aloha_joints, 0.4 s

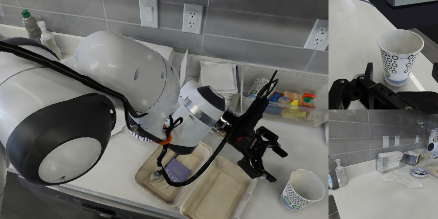R joints -37 30 1 -108 -89 117 -44, 425 -565 114, -30 -89 -34, -95 32 -2, 89. Camera 26 -351 735, 63 19 -76, 28 -96 0
[-0.652, 0.515, 0.016, -1.885, -1.556, 2.041, -0.776, 1.00]

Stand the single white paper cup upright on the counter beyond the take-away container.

[-0.635, 0.472, 0.028, -1.910, -1.493, 1.994, -0.819, 1.00]
